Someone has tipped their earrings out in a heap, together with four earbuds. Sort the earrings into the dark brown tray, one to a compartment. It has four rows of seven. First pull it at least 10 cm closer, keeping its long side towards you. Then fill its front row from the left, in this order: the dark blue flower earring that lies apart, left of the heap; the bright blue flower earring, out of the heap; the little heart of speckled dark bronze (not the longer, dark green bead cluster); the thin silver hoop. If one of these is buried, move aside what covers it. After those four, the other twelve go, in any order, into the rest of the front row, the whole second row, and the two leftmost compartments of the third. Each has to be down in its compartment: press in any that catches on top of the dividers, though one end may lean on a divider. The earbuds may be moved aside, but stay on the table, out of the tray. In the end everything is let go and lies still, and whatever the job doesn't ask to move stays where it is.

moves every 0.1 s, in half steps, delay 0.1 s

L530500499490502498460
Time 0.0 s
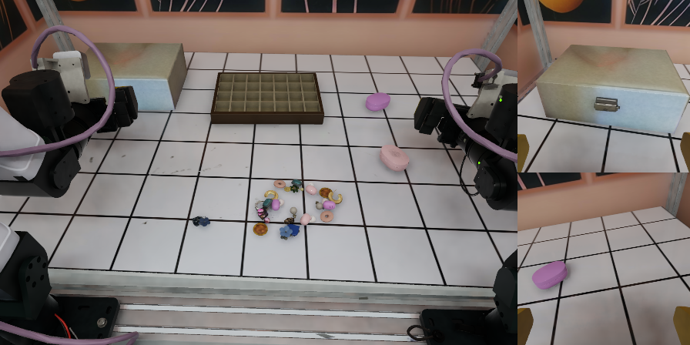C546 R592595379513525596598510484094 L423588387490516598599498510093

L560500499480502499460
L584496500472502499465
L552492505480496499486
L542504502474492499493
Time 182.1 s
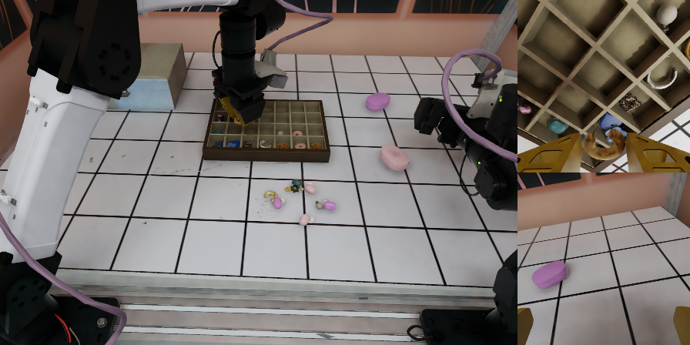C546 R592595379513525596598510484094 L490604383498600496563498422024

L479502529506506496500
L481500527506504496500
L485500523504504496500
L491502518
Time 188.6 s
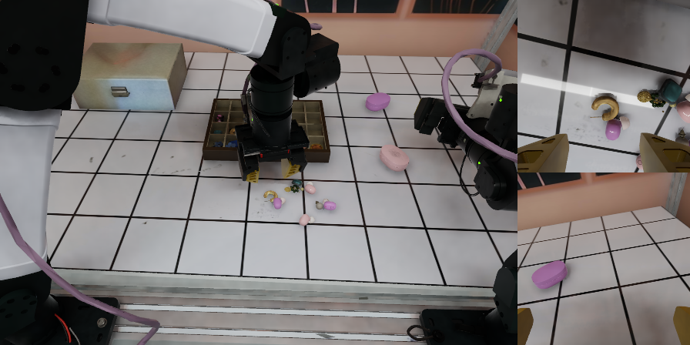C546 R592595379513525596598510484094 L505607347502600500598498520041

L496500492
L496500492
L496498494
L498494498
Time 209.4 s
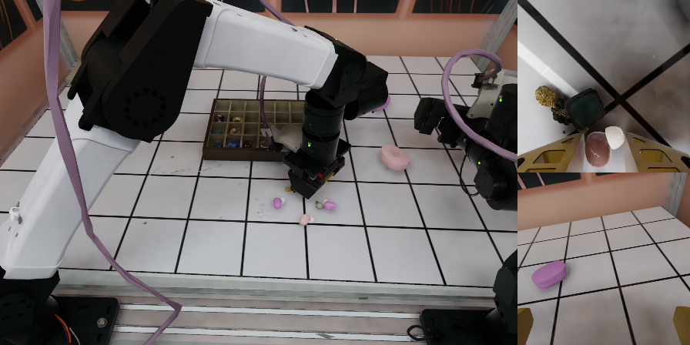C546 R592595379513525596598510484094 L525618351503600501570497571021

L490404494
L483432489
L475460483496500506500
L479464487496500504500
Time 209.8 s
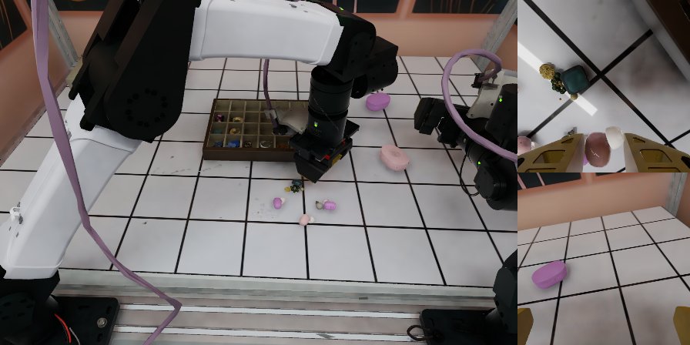C546 R592595379513525596598510484094 L526610352504600502570496571021

L485464489
L490466492
L496466496
L502468500
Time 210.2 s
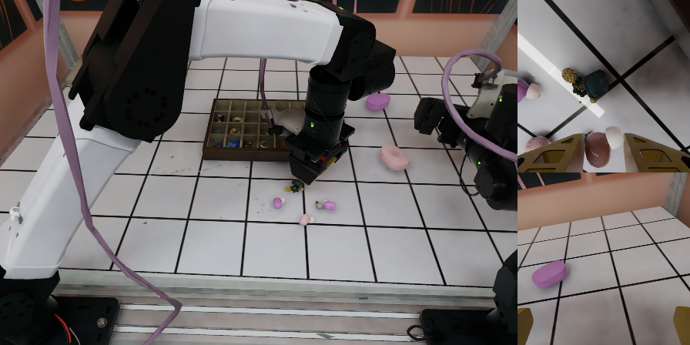C546 R592595379513525596598510484094 L523610350500600499570501572021

L506472502504500494500
L506484502
L504498502
L502508500
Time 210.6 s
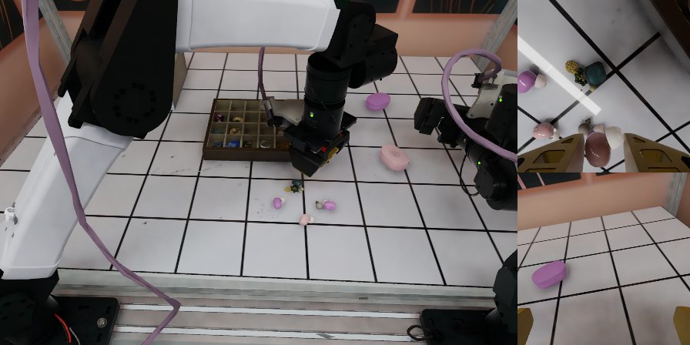C546 R592595379513525596598510484094 L524605350503600501570497571021

L500508500
L502508500
L502508500
L500508500
L500508500
L500508500
L500508500
L500508500
L519508475
L536510450498502500500
L537510446
L551510431
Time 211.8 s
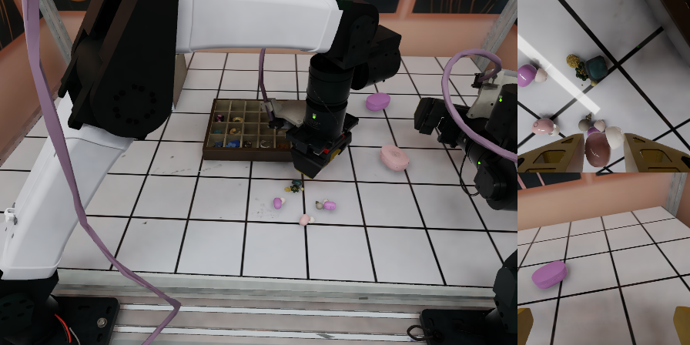C546 R592595379513525596598510484094 L525605348503600501569497572021

L555512427
L541514446
L537526440496498506500
L535534436496498508500
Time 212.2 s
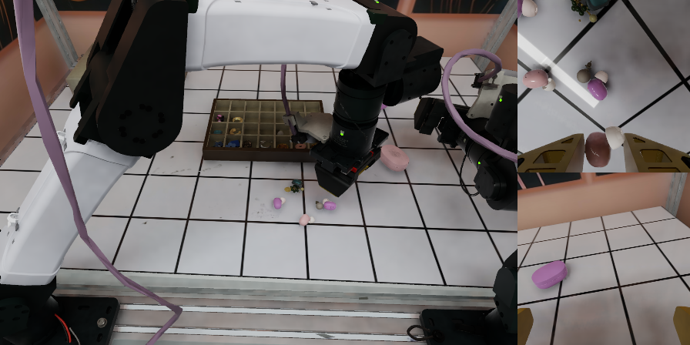C546 R592595379513525596598510484094 L534604339506600502571494571021

L526534449496498508500
L516558457496500508500
L505578474496498508500
L501574486498498506500
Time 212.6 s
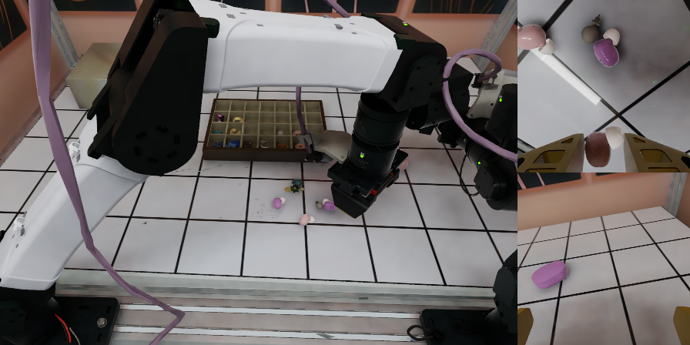C546 R592595379513525596598510484094 L538607331504600501571496571021

L504576492
L508568498
L510558498
L508556498
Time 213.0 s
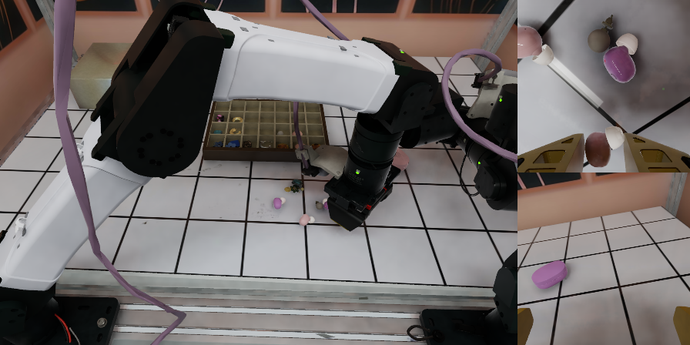C546 R592595379513525596598510484094 L537614331502600501570498572021

L506546496500502502514
L506540496500502502508
L502534496
L502532494
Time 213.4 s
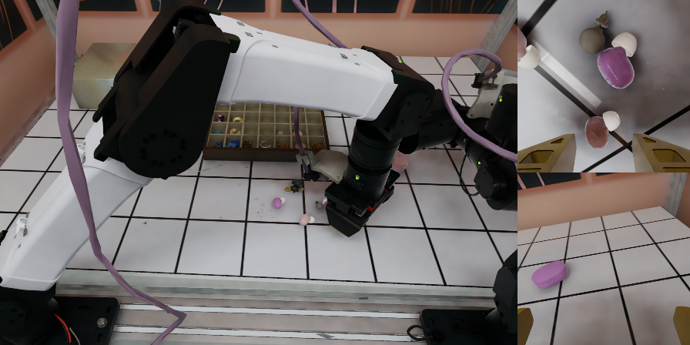C546 R592595379513525596598510484094 L538616331504600501570497572030

L500504494
L500474494
L500456494498516504507
L498442494498532504507
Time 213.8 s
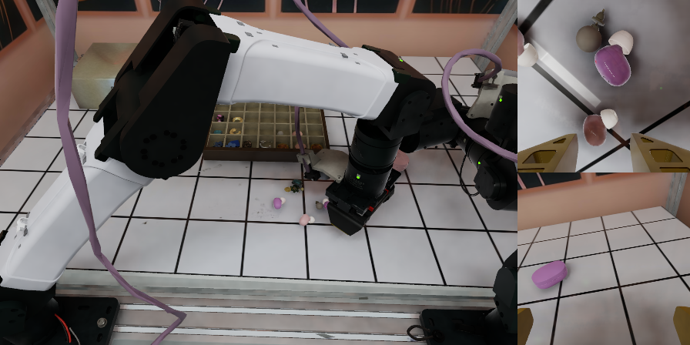C546 R592595379513525596598510484094 L539614331504600501570496572030

L484448499498544508505
L470454503498552510500
L461466516499554512500
L455472526498556510500
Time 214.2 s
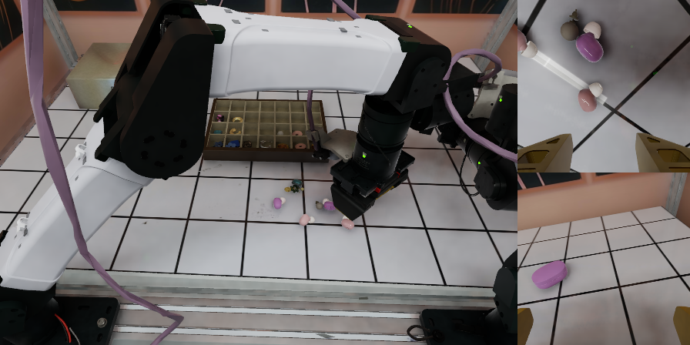C546 R592595379513525596598510484094 L539607332505600501581495558036

L452474538498558506500
L452474544500558502500
L452474540500560502500
L456470538500562498500
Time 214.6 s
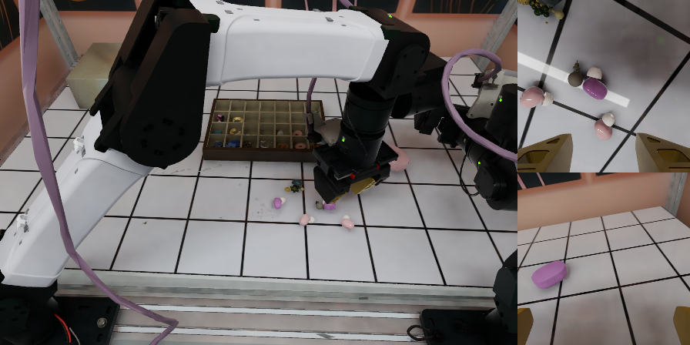C546 R592595379513525596598510484094 L533607338501600499593500538036

L462466538502562496500
L462468540502562494500
L466470542504562494500
L470472543504562492500
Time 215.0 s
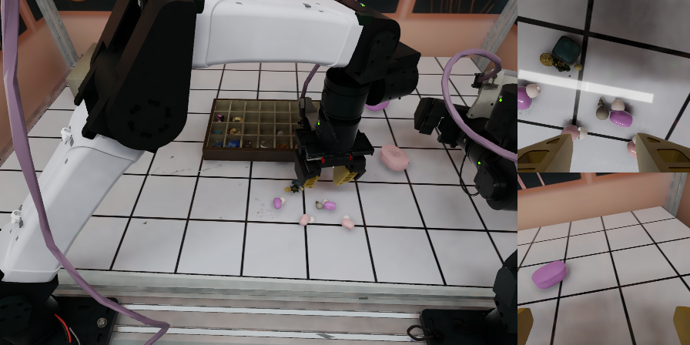C546 R592595379513525596598510484094 L525607344498600497599502513036

L474474545504560490500
L478474543504556490500
L486472535506548490500
L493478526506544490500
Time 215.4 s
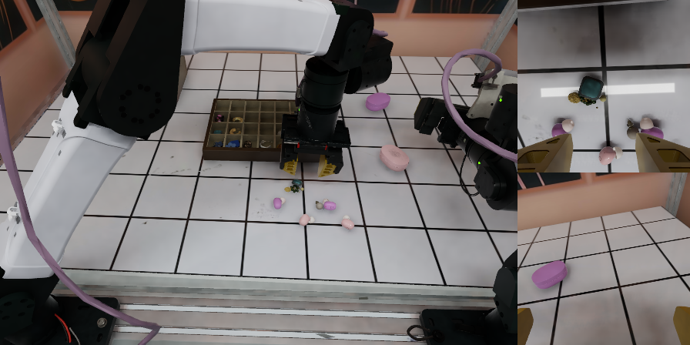C546 R592595379513525596598510484094 L519607350497600496599503488036

L497482518506540490500
L499486518506536490500
L499486520506532490500
L503480518505524488500
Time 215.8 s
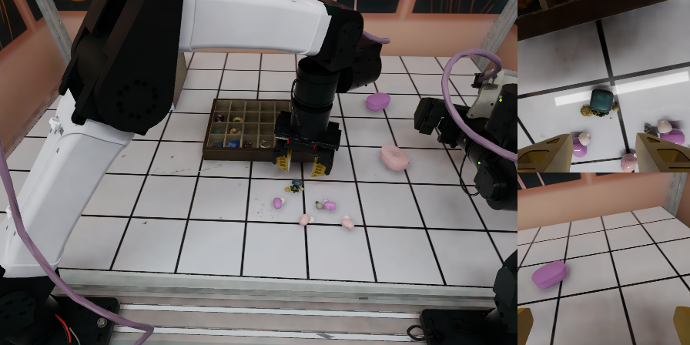C546 R592595379513525596598510484094 L517609352496600496596502472036

L507482514507516488500
L508486510508510490500
L510488510508508490500
L510484510508506490500
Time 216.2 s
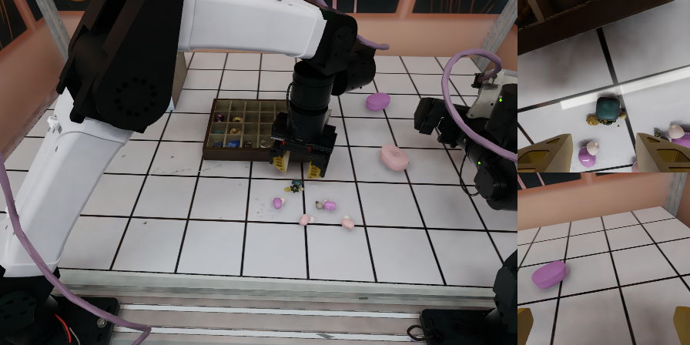C546 R592595379513525596598510484094 L516610353496600496594502466036

L510480510506506490500
L510478508506504490500
L510476508506504490500
L510476508506504490500
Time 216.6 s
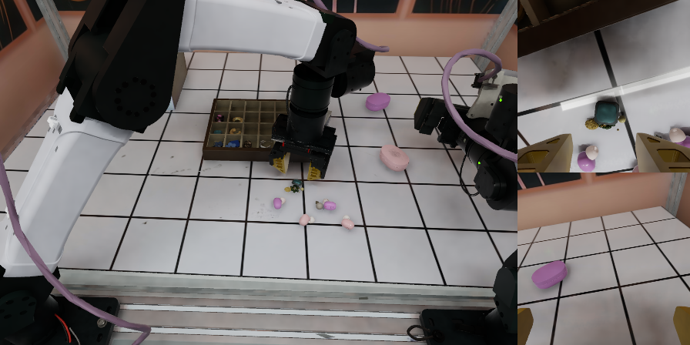C546 R592595379513525596598510484094 L516611353497600496594502465036

L508476508506504490500
L508478508506504492500
L506482506504502494500
L504492504
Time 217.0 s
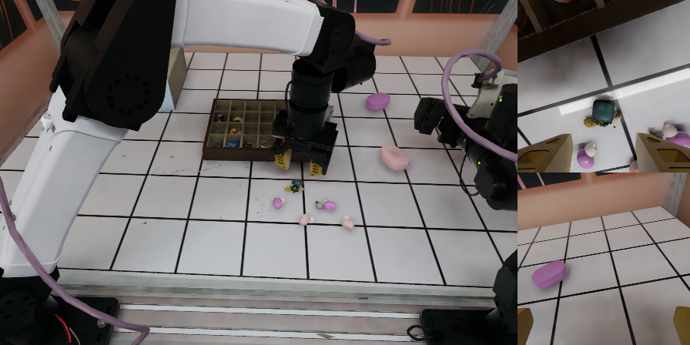C546 R592595379513525596598510484094 L517608354501600498593499464036

hold
hold
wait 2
L500520500500500498495
L498538498500500498495
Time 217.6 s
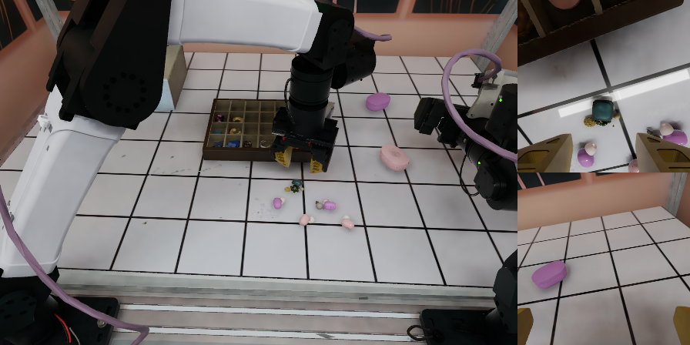C546 R592595379513525596598510484094 L518608354501600499593499464035

L496548498500500500495
L500546500
L506528504
L504520502
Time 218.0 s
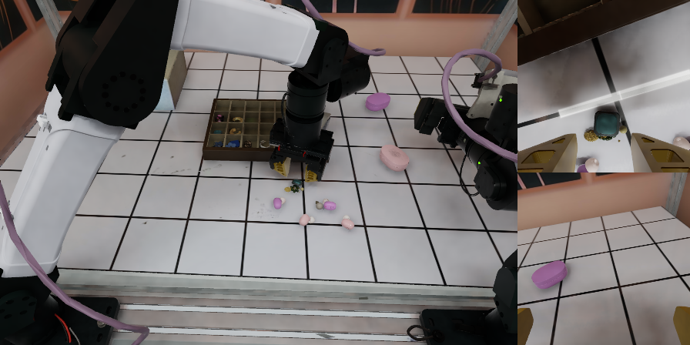C546 R592595379513525596598510484094 L517614354501600499593499464030

L502514500
L498512498
L498520496
L496528496
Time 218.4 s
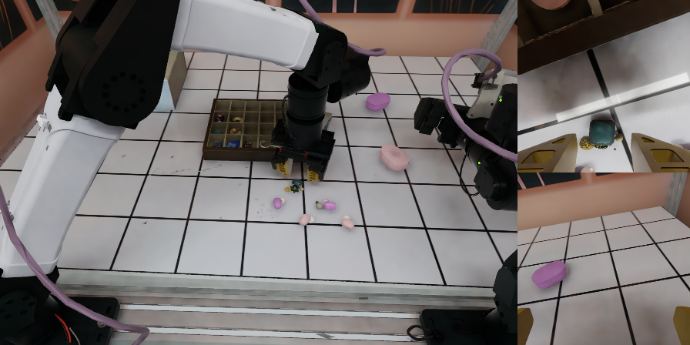C546 R592595379513525596598510484094 L518614354503600500593498464030

L496532496
L498534496
L498530498
L498530498
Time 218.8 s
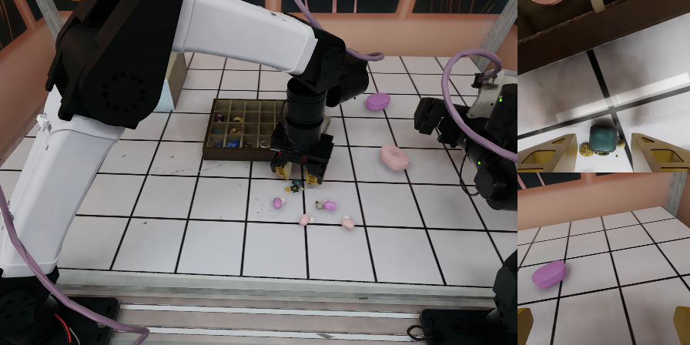C546 R592595379513525596598510484094 L517616354503600500593497464030

L496528496
L496526496
L494526494496500504495
L494526494496500504495
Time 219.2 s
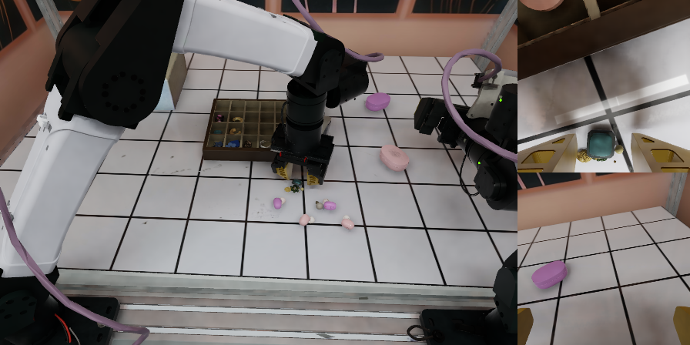C546 R592595379513525596598510484094 L518617355504600501593497464029

L494526494494500504495
L496520496496500504495
L496520496496500504495
L498516498496500504495
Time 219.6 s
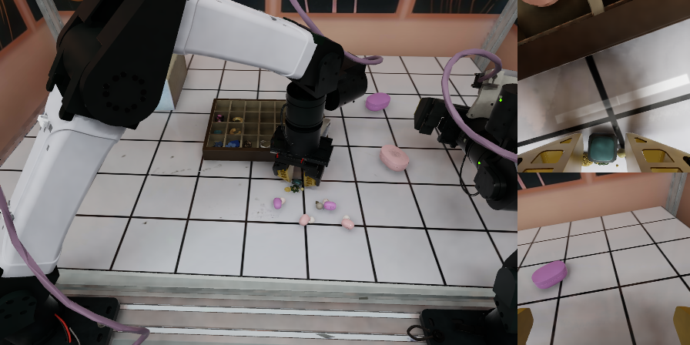C546 R592595379513525596598510484094 L517618354503600500593497464021

L498510498498500502495
L500506498498500502495
L500506498498500502495
L500508498498500502495
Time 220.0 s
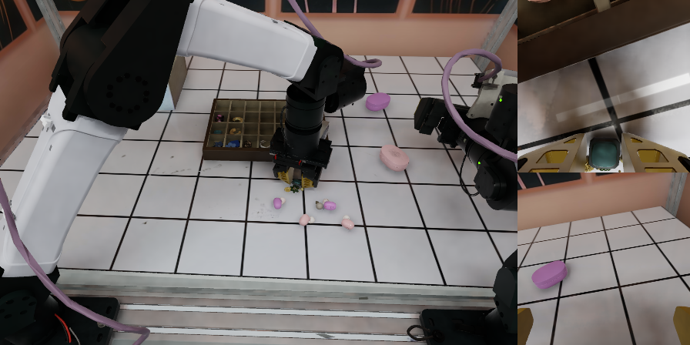C546 R592595379513525596598510484094 L517619354502600500593498464018

L500488498498500502509
L500470498
L500432498
L498394496
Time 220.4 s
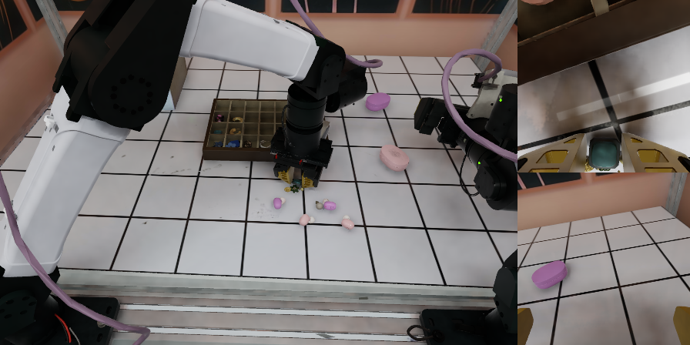C546 R592595379513525596598510484094 L517618355501600499593498464018

L494402494
L487428489
L479454483
L481460485
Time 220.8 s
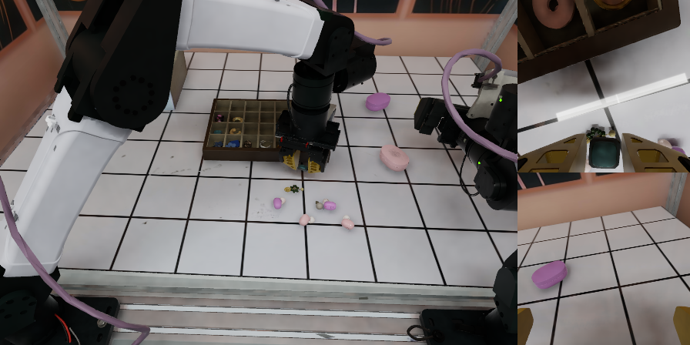C546 R592595379513525596598510484094 L519611356502600499593498464018

L488460491
L492460492
L494460494
L500460498504500494500
